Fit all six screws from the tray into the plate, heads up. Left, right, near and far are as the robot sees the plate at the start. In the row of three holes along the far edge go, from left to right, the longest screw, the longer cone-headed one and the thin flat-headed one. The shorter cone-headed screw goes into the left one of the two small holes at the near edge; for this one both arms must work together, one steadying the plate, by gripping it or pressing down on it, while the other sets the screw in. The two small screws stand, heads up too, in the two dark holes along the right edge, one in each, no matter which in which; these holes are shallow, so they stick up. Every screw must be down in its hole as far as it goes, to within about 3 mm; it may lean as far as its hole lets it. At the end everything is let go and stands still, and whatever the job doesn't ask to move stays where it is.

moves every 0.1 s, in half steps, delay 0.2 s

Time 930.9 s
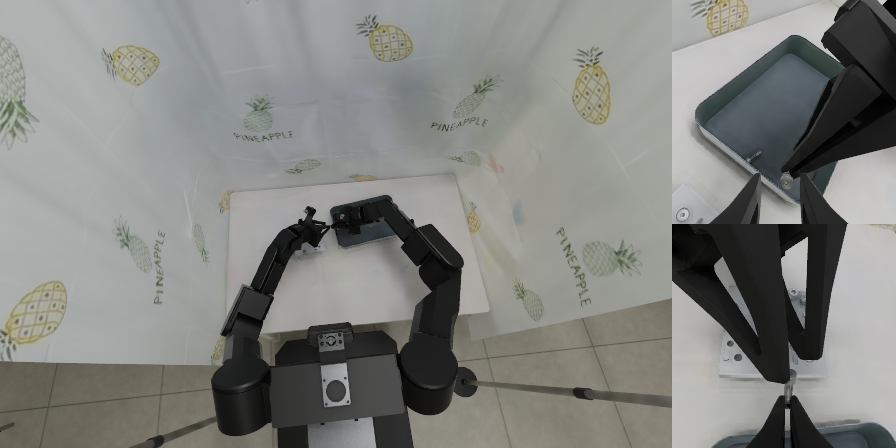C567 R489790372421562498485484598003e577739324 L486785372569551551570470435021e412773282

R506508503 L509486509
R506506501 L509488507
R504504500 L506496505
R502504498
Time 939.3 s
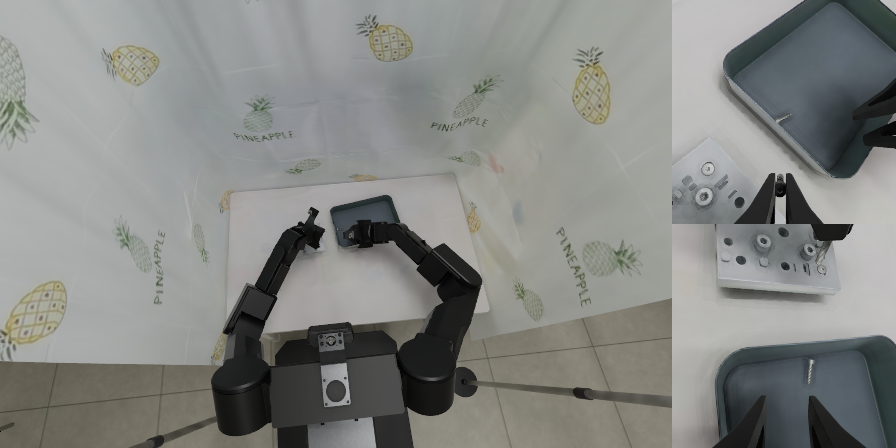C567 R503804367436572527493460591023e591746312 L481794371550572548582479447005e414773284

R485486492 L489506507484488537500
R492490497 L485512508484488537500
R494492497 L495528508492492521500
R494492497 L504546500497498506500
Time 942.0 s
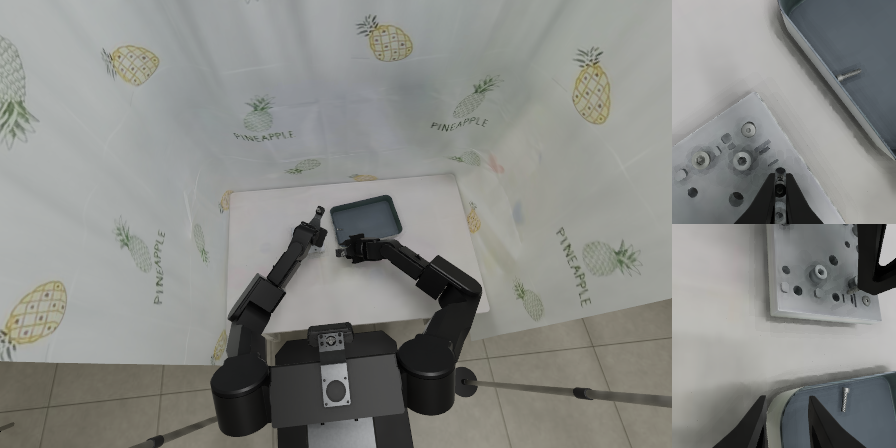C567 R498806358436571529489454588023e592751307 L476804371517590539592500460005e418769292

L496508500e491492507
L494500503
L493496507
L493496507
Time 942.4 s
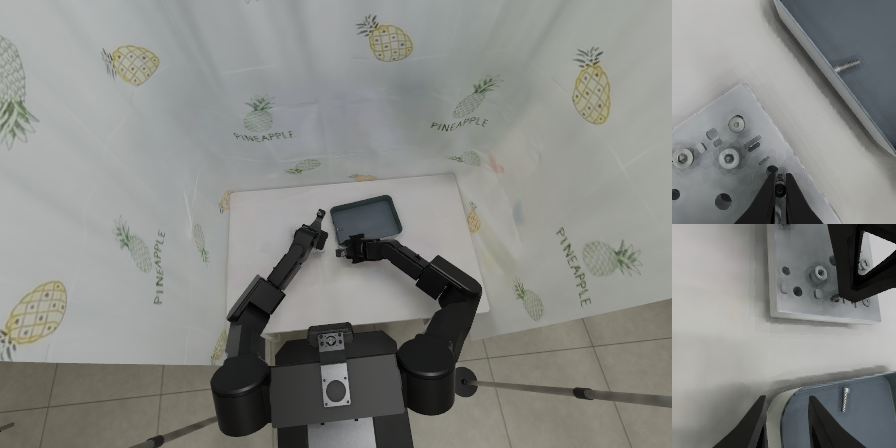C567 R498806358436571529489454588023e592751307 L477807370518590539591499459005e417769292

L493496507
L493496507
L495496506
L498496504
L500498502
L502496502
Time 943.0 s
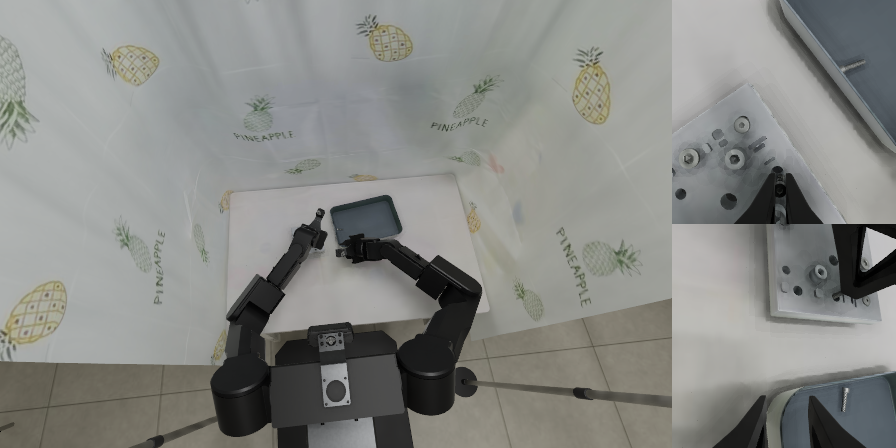C567 R498806358436571529489454588023e592751307 L476807370517591539592500460005e417769292

L502498502
L502496502
hold
L502496500
L502498500
hold
L502504502
L502510502
L500510502
L502506498
L504504498
L504502498
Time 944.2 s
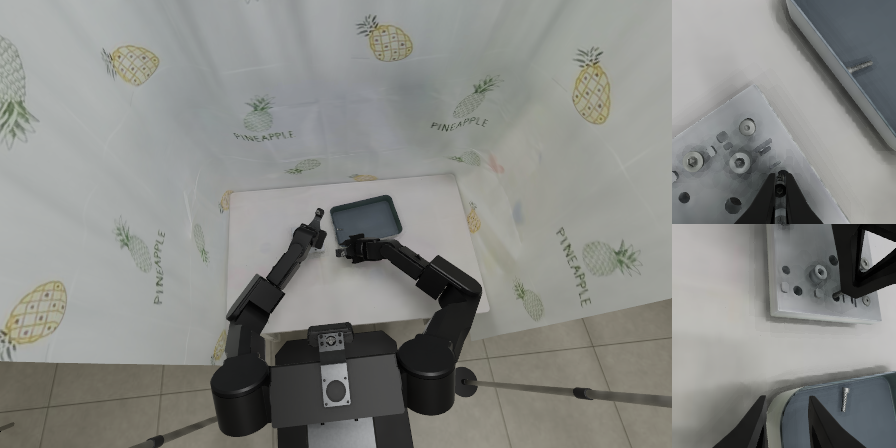C567 R498806358436571529489454588023e592751307 L475807371516591539592500460005e417769292

L504502498
L504502498
L504502498
L504502498
L502502498
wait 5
L504506500
L504508502
L504506500
L506502501
L506500499500500500514
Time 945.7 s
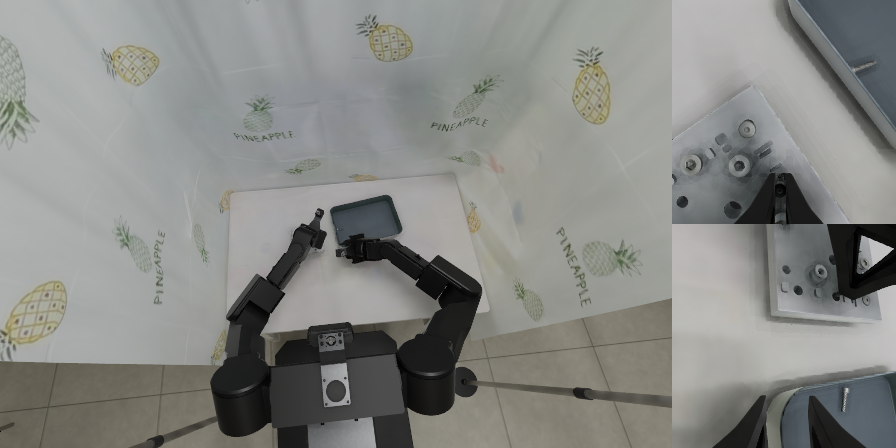C567 R498806358436571529489454588023e592751307 L475808371516591539592501460005e417769292

L506500499500500500511
L506500499500502500507
L506498501
L506498501
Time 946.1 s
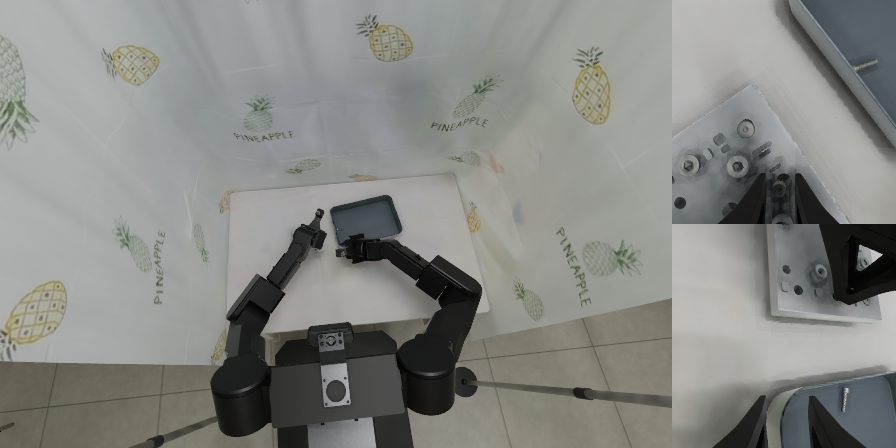C567 R498806358436571529489454588023e592751307 L475809371516591539592501460016e417769292

L504498500
R537494508498502498505 L501474508
R577488516496502496505 L498448516
R572490540490510481500 L483432504519486494510
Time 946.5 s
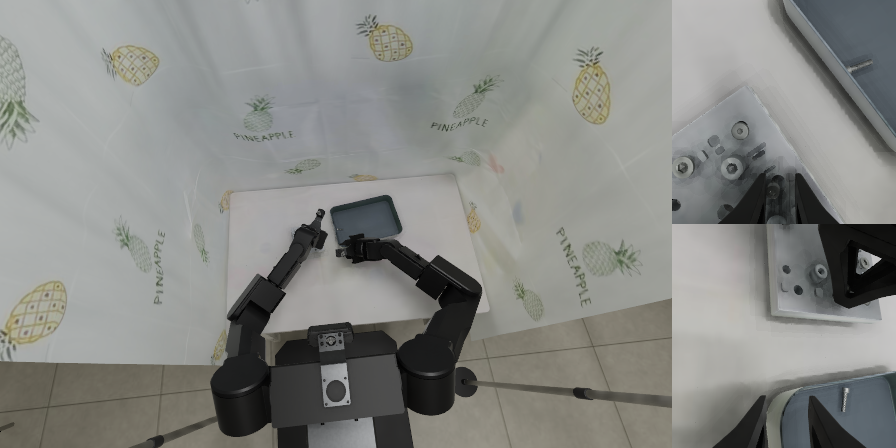C567 R498806358436571529489454588023e592751307 L476809371517591538592500460016e418769292

R538490560485518470500 L474428483537474490510
R480488572481518470494 L465446450539474488505
R465496569475520465494 L454472437533472489500
R470504573476522461491 L451462447533470489500
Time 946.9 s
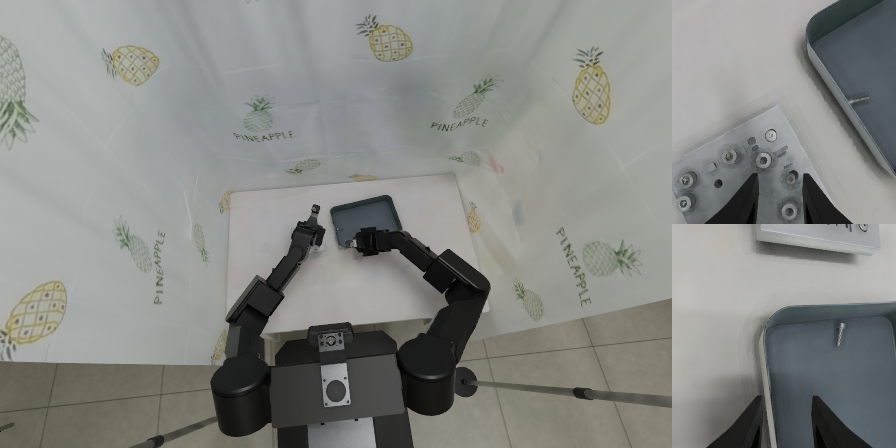C567 R510804364450583525490466593026e594745310 L473797372513583554596503472025e416771289

R478508572474522461495 L459448451535472488500e482532426
R483514569472524459500 L475466467523486492500
R483512571472526457500 L488490481506498499500
R489522545485516474500 L488496495
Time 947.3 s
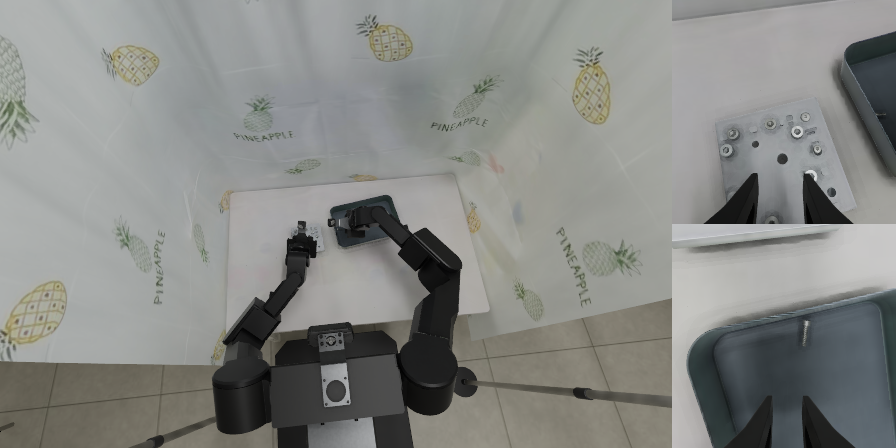C567 R504803377477596514498485599016e574740324 L465790363505568573600501493025e414778275

R502534520495508491500 L488498497
R526572501497504494500 L488498497
R526600497497504492500 L488498497
R499578488495502493500 L490500497
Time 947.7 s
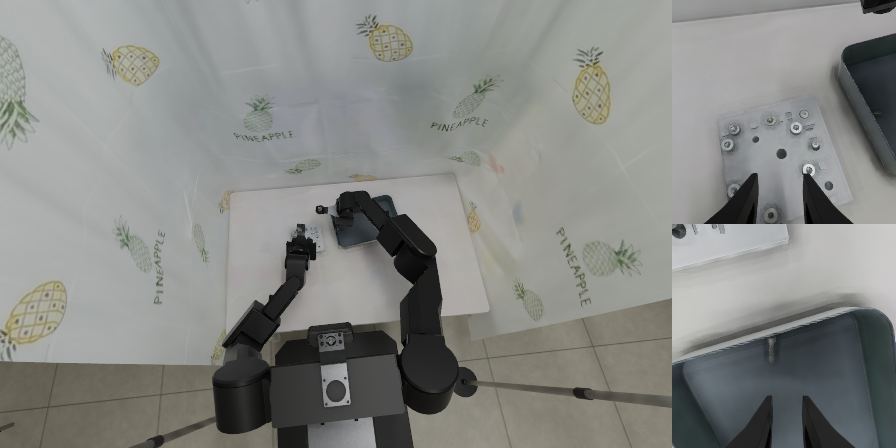C567 R499804385488599508504492600016e557735331 L465790362505567574600500493025e413779273

R470544481494500495500 L494500497
R477516492 L496502498
R494510497
R508508501
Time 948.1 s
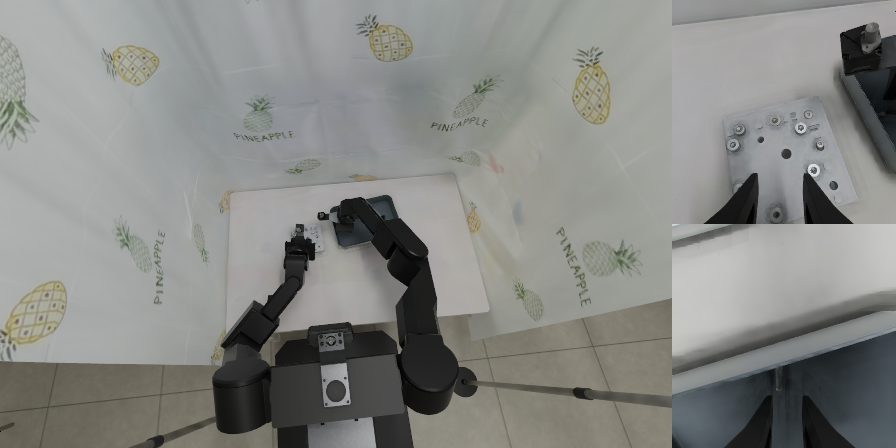C567 R499816383490599506505495600016e552737331 L464789361505567574600501493025e412779273

R510508501
R506508499
R506508499
R504504500
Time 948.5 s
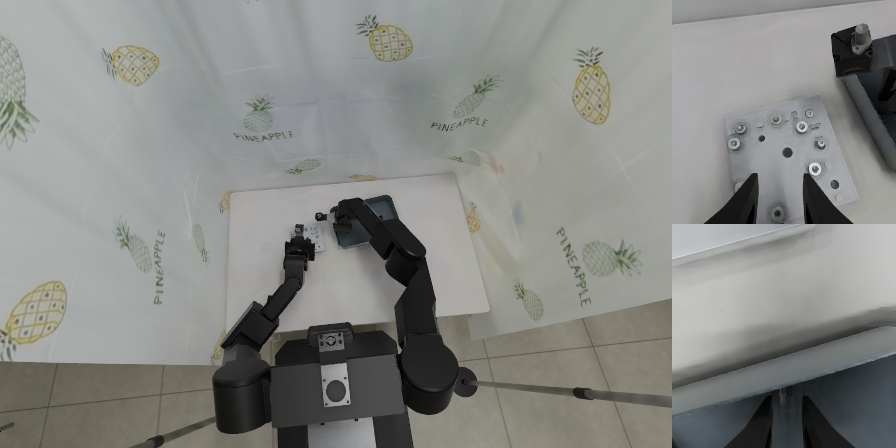C567 R498816383490599505505495600016e550738331 L464790361504567574600501493025e412779272

R504502502
hold
hold
R496500498
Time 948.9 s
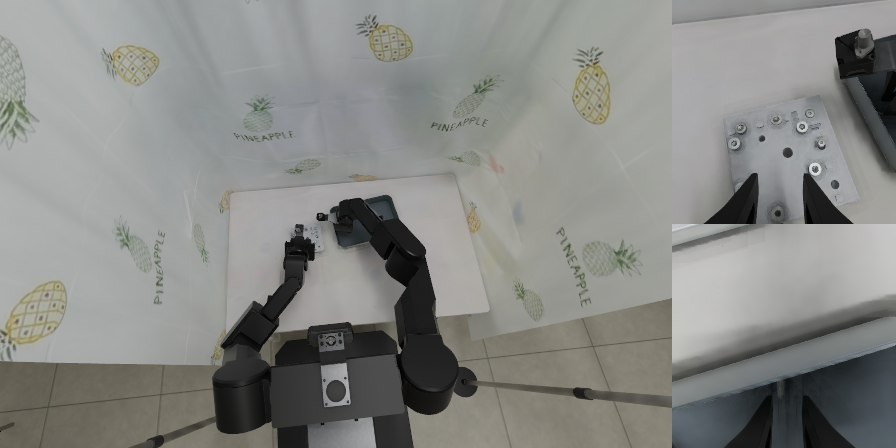C567 R499817383491599506505495600016e550738331 L464790361504567574600501493025e412779272

hold
R496498500
R496498500
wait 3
R496504496500498500500
R497510492500496500500
R497508492
R497510494
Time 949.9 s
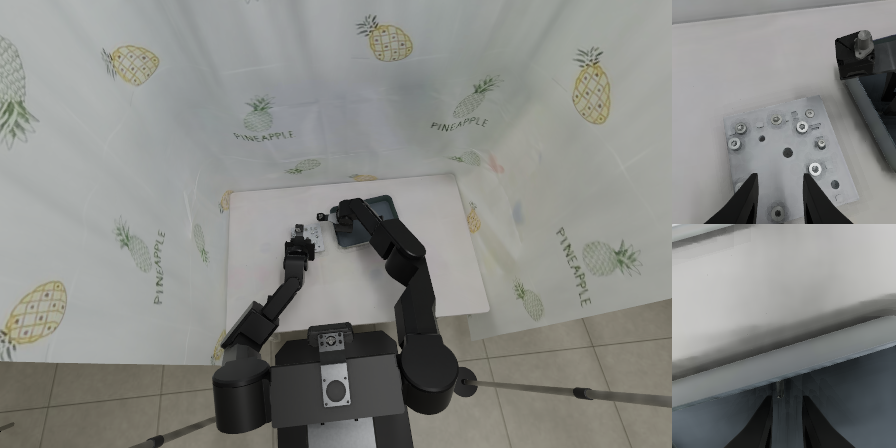C567 R499817383492600506505495600016e550738331 L464790361504567574600501493025e412779272

R497514494
R499516494
R503518492
R507518493
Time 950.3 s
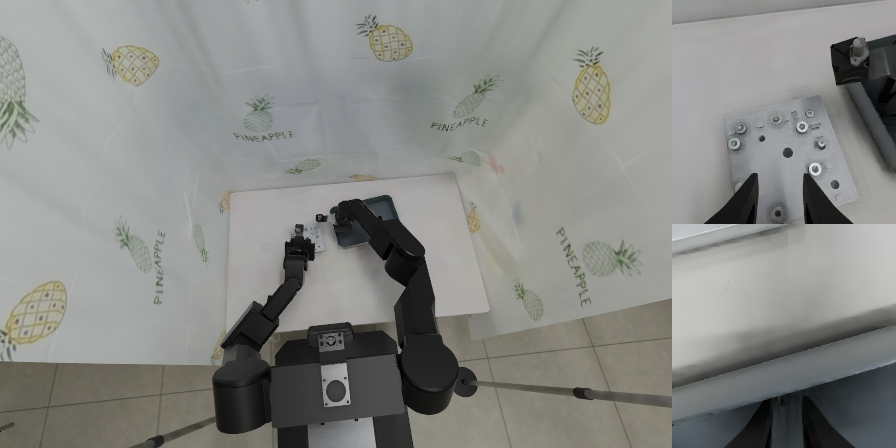C567 R498818383491599507503494600016e550738331 L464790361504567574600501493025e412779272

R509518491
R509512495
R506508497
R506506499
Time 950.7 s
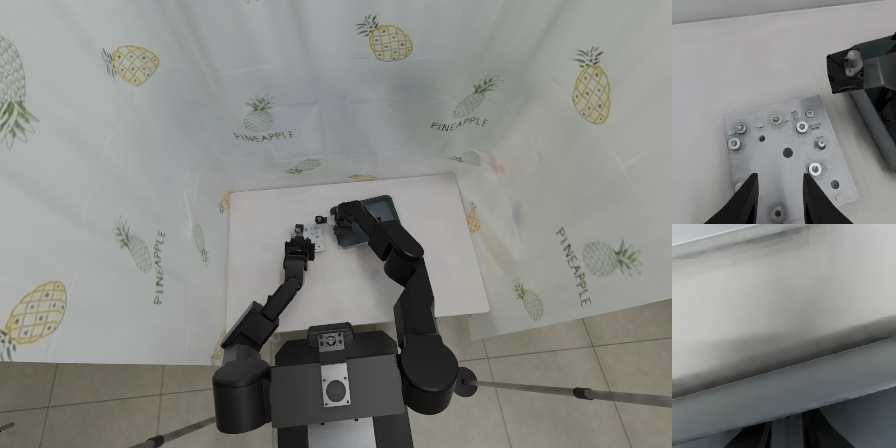C567 R498820382491599506503494600016e549738331 L464790361504567574600501493025e412779272

R506506499
R506506499
R506506499
R506504499
R506504499
R506504499
R504504498
R504504498
R504504498
R506504499
R506500499
R508494501
R504496498
R504500500
R502502500
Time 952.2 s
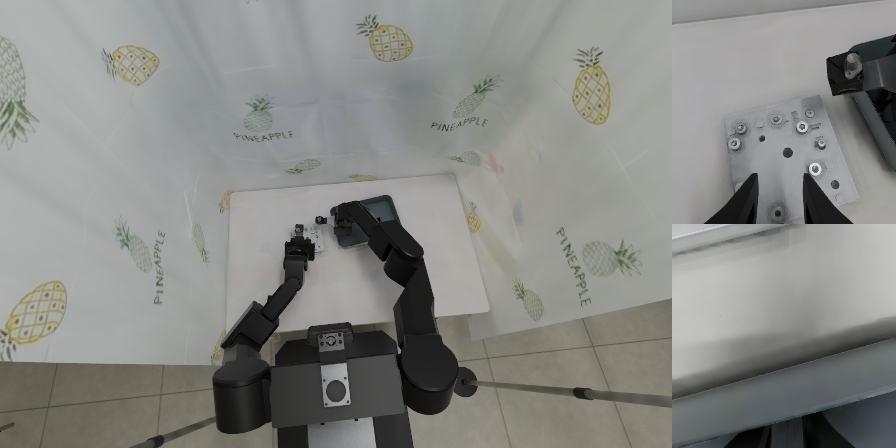C567 R498820382492599506503494600016e549739331 L464790361504567574600501493025e412779272

R502506498
R502506498500500500494
R502506496500500500494
R504506496500500500492
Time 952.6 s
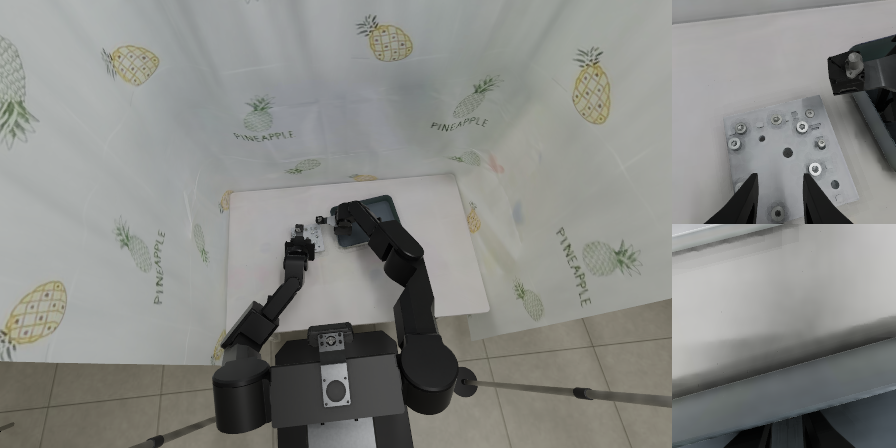C567 R498820382491599506503494600015e549739331 L464790361504567574600501493025e412779272

R502504496500500500494
R504504496500500498495
R502504498
R502504496
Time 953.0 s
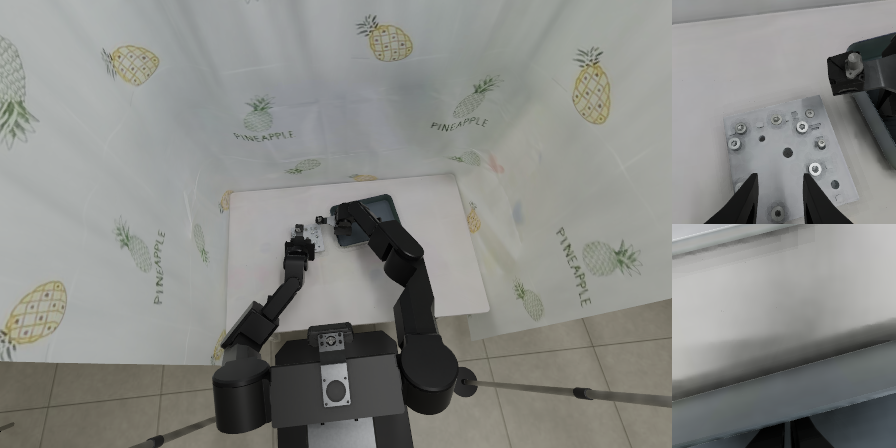C567 R498820382491599506503494600003e549739331 L464790361504567574600501493025e412779272

R502504496
R503504488500498500504
R506504483
R508504477
R506504477
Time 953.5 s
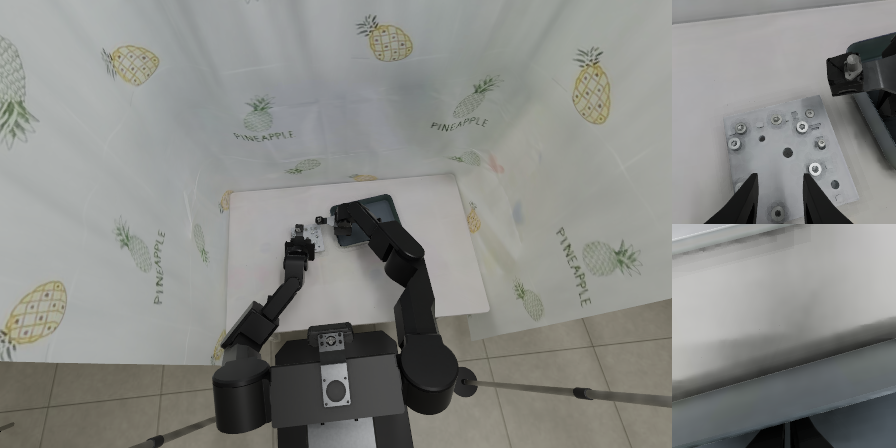C567 R498820382492599507503493600003e550739330 L464790361504567574600501493025e412779272

R503496476
R499490476
R495480475
R492470477
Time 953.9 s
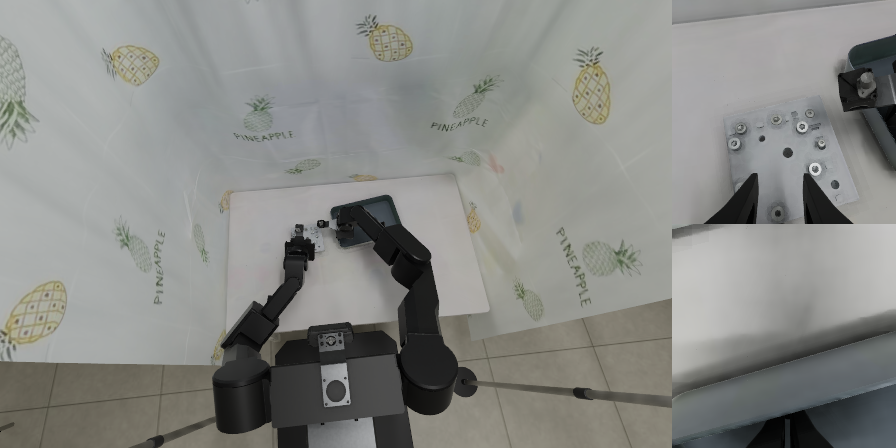C567 R500820378493600507503493600003e556742328 L464790361504567574600501493025e412779272

R496430481499498506500
R499390486501498506500
R491408505507498509500
R480444514509496511500
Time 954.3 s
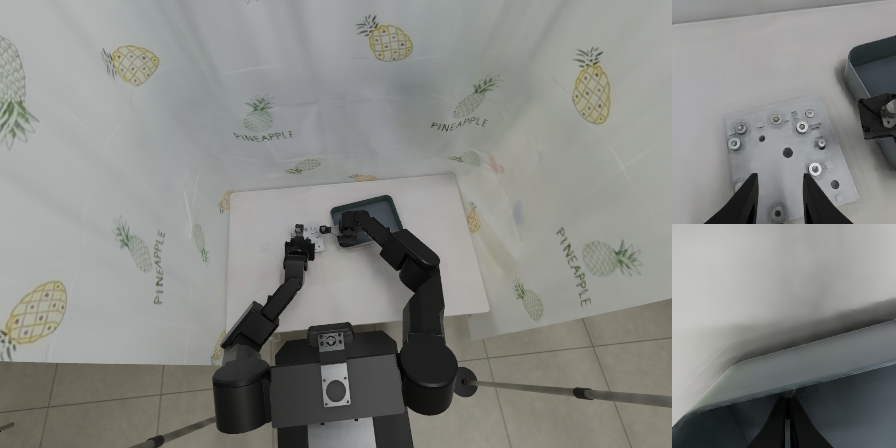C567 R504817370497600502504498600002e563744326 L464790361504567574600501493025e412779272

R478470514505498507500
R483474512504498504500
R483474512504498504500
R483474512504500504500
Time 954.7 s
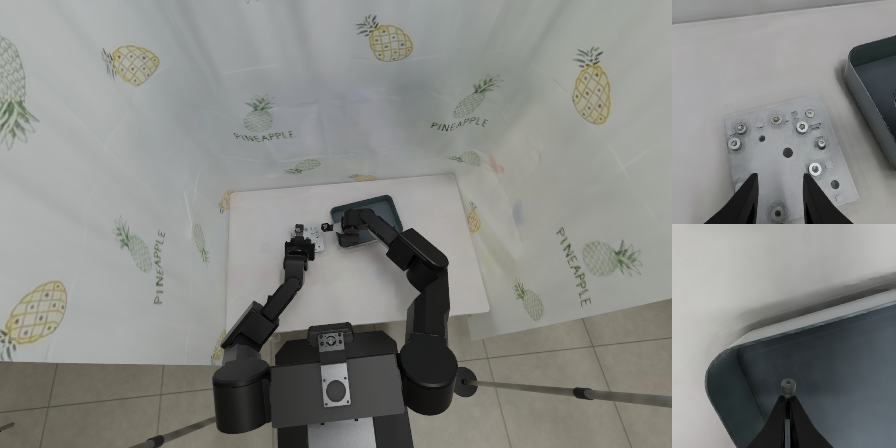C567 R505811370495600504503497600002e568743325 L464790361504567574600501493025e412779272

R485476512504500504500
R485484506
R492494501
R496498500
hold
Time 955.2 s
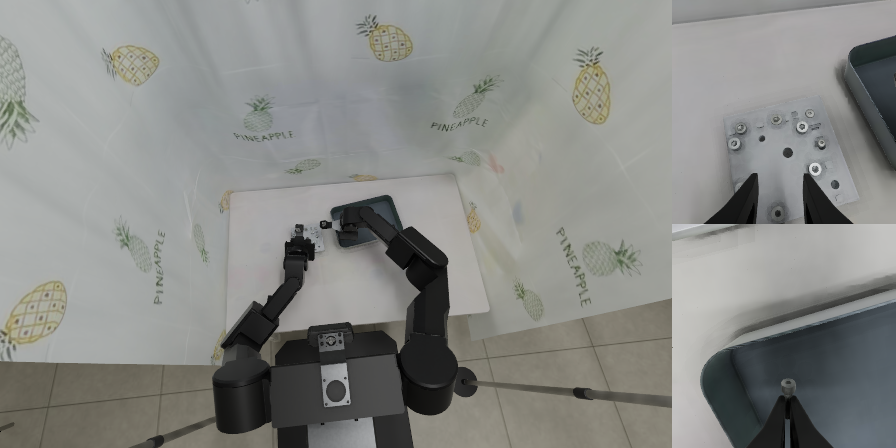C567 R503808372494600506503495600002e567742326 L464790361504567574600501493025e412779272

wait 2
Le518514484
Le540528468
L506502499e560538460
L514500499e568536463
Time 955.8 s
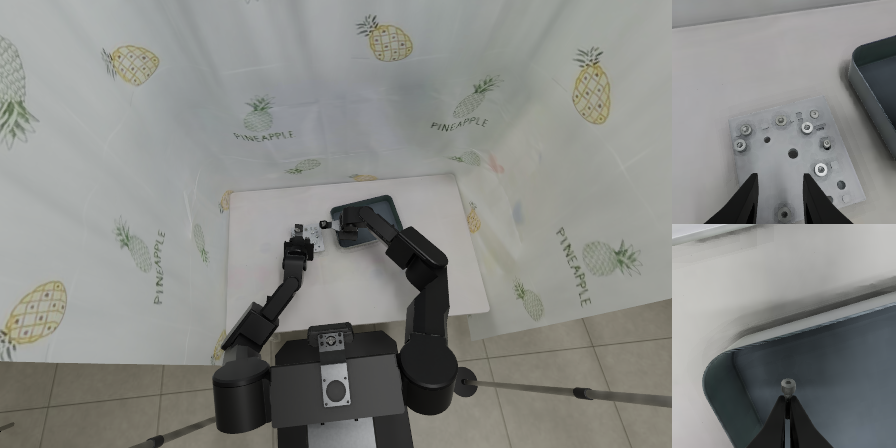C567 R503808372493600505503495600002e567742326 L462789361503567575600503493025e413780271

Le560528466
L490504499
L494506497
L500504498
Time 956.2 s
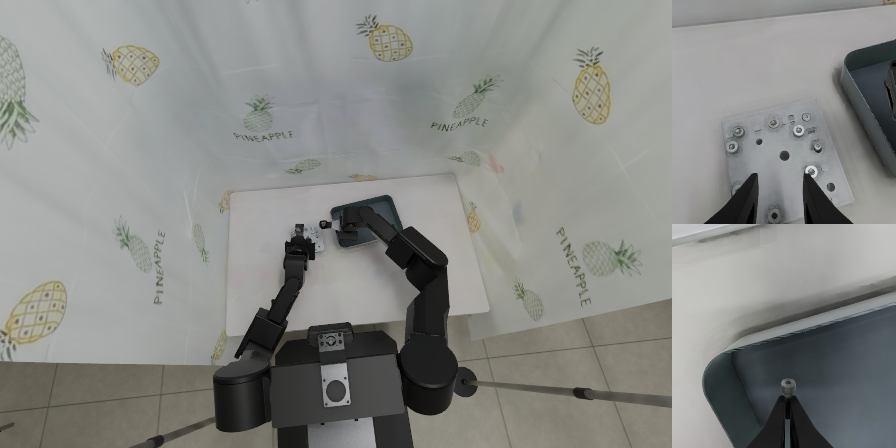C567 R503808372493600505503495600002e567742326 L464789361505566575600500494025e422785266

hold
hold
L498504498
hold
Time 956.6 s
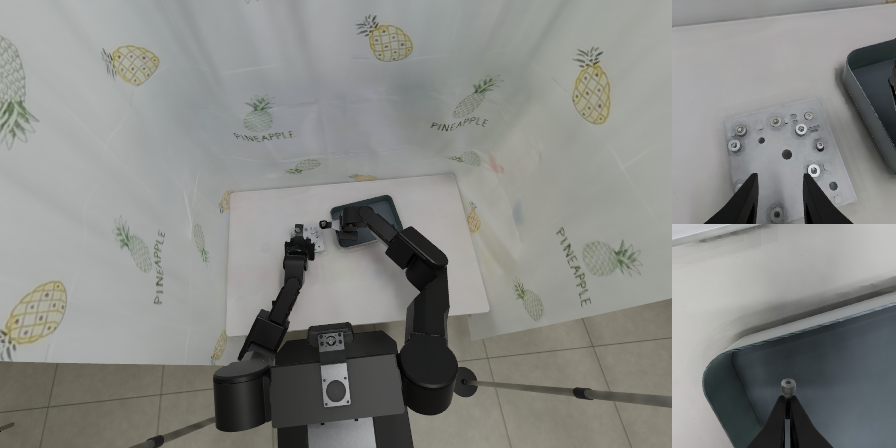C567 R503808372493600505503495600003e567742326 L464789361505566575600500493025e424786264

hold
hold
hold
hold
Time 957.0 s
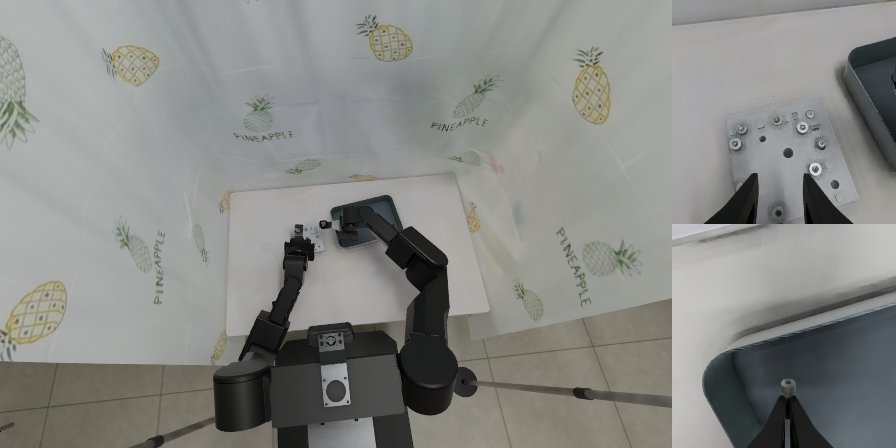C567 R503808372493600505503495600003e567742326 L464789361504566575600501494025e424786264

hold
R496470498501492506500 L515492506511514495500
R492438495501486514500 L531482511523528490500
R503434494505476525500 L527482509525530491500
R523454494507470529500 L515484508527530493500
R533476489505468529500 L521482508527530491500
R523478488505466531500 L521488510525530493500
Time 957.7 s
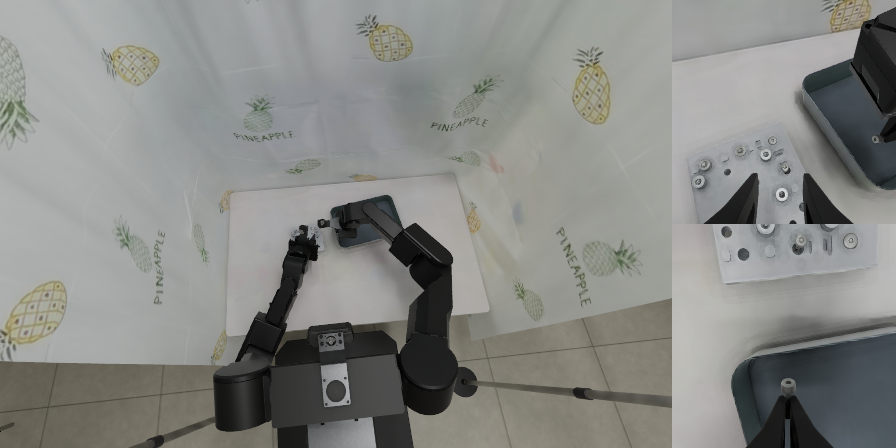C567 R498798370479598503492495600003e570739326 L471786363521555581597496477025e422786262

R504480498505466531500 L521490512523530492500
R491484509503468530500 L518488516525528495500
R472490521501470532500 L522484522527526495500
R454490531501468532500e458448538 L523484527523526494500
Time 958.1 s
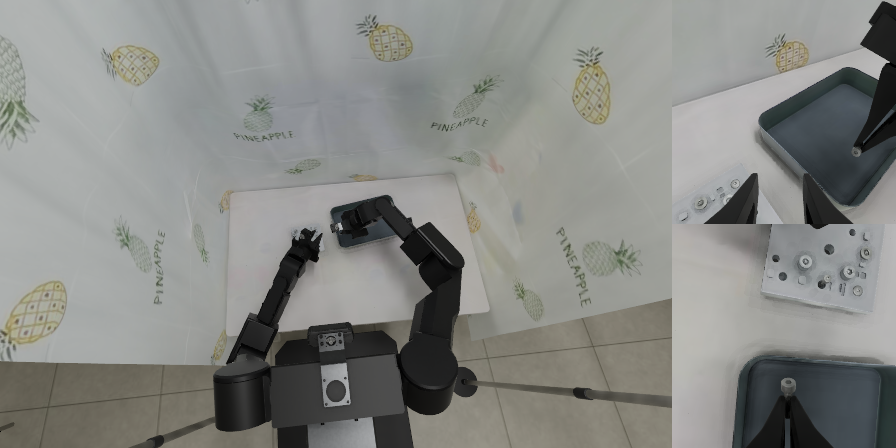C567 R500792367453588497463484592003e577737325 L479782364547533582588495452025e415784262

R448486533501466532500e447422549 L524508537514518497500
R470500535506464521500 L521528548508510501500
R494518517499484508500 L513524533
R515530508499500492500 L508506517
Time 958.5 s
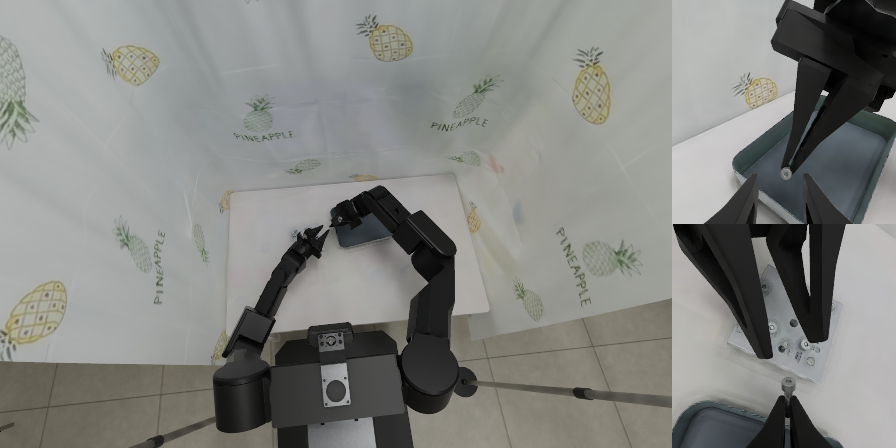C567 R489786372433573485449470581003e570729331 L485780368560518578579499439025e412781267

R514520497 L505488507
R516518500 L505484507
R516518500 L506482505
R516518500 L504484504
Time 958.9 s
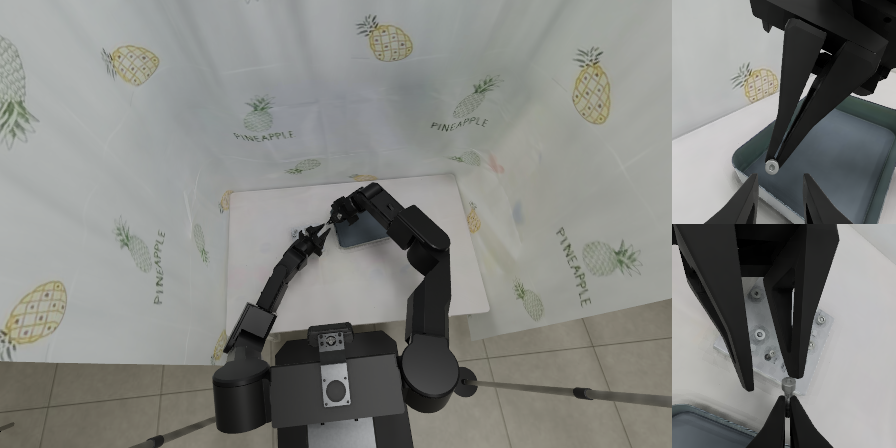C567 R486786375431569480444466575003e564724334 L486785371561520577578499438025e413780270

R514516499 L502490504
R512510501 L500496502
R506504501
hold
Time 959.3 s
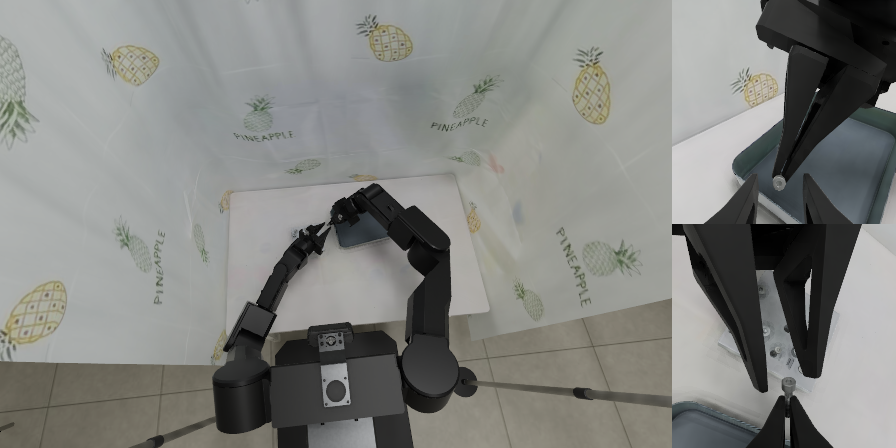C567 R488787374432570479444467576003e565725333 L486784372562519577578500437025e413780271

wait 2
L502502500
L502504500
L506508505
L507510509
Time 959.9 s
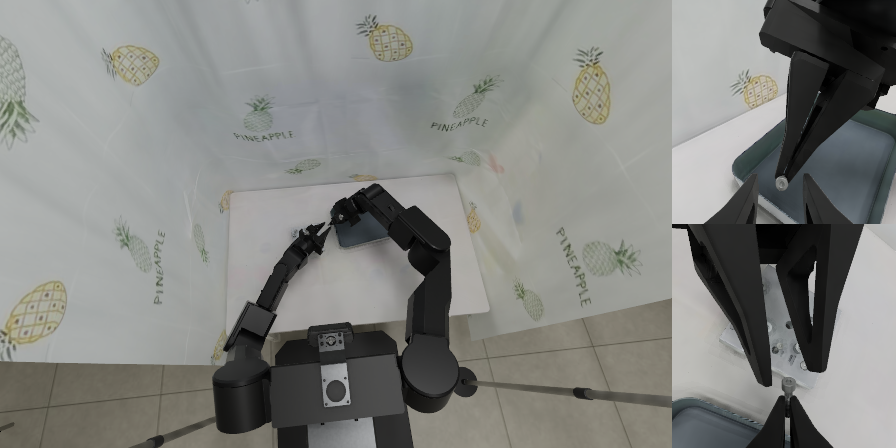C567 R488788375432570480444468576003e565725333 L486783372562518577578500437025e413780271

L507514509
L507514509
L505514507
L504510504
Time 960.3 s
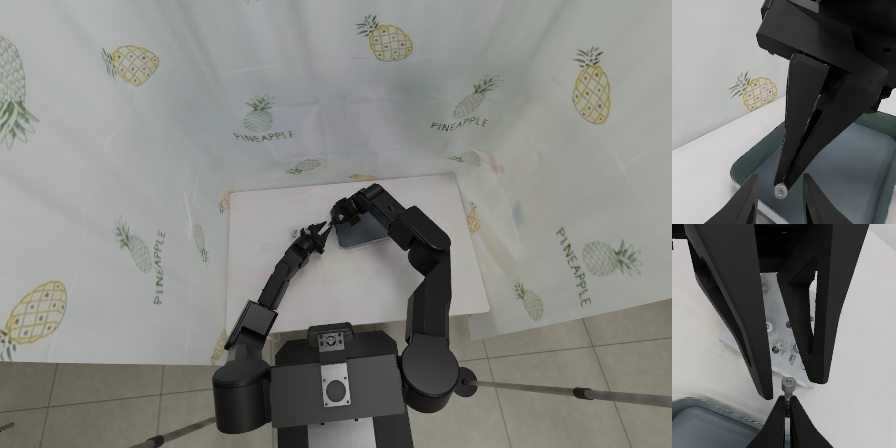C567 R488788375432570480444468576003e565725333 L487784373562517577578500437025e414780272

L502508502
L502506502
L502506502
L502506500
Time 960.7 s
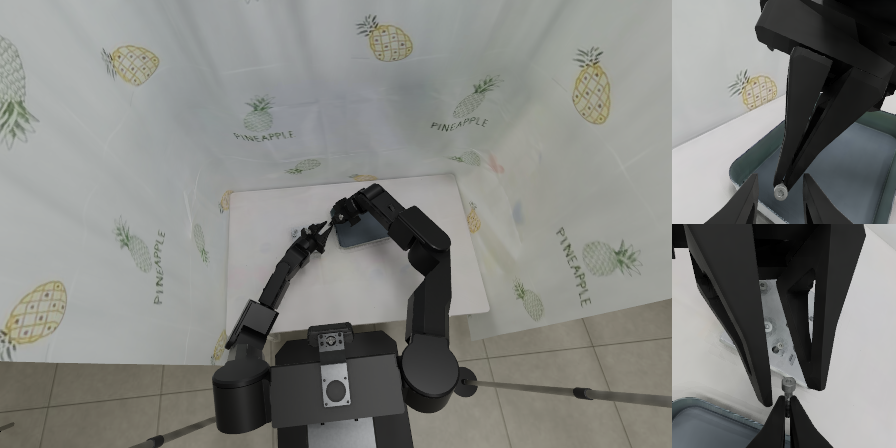C567 R488788375432570480444468576003e565725333 L488785374562518576578500437025e414780273

L502506500
L502504500
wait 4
L500504502
L500508502
L500506502
hold
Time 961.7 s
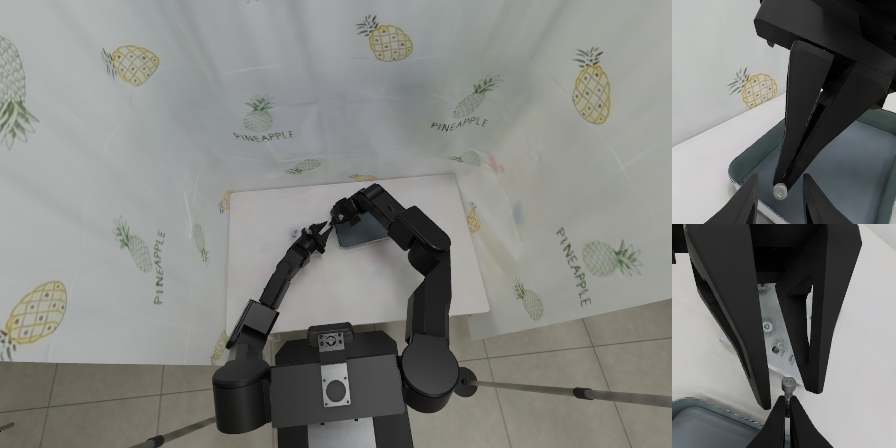C567 R488788375432570480444468576003e565725333 L488786374562518577578500437025e415780273

L500498500500500500495
L502498500500500500495
L502496500502500498490
L500496500502500498490
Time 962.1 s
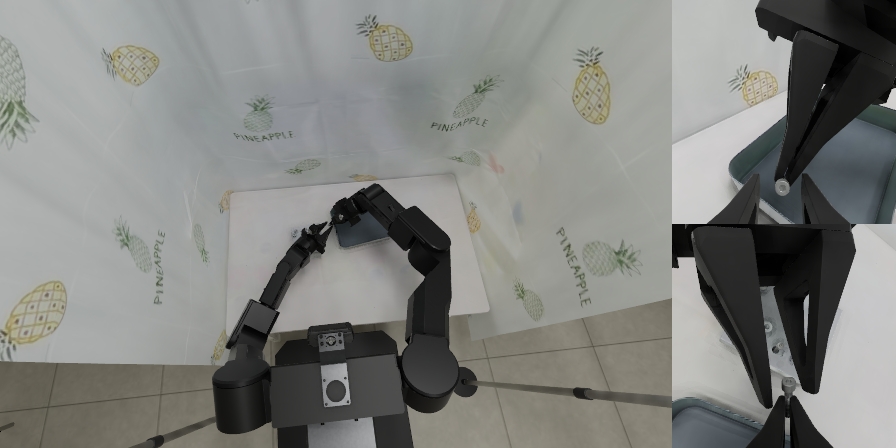C567 R488788375432570480444468576003e565725333 L488787374562518577578500437021e415780273

L498498502500498500491
L498498502500498500493
L498498500500498500495
L498498500500500500495
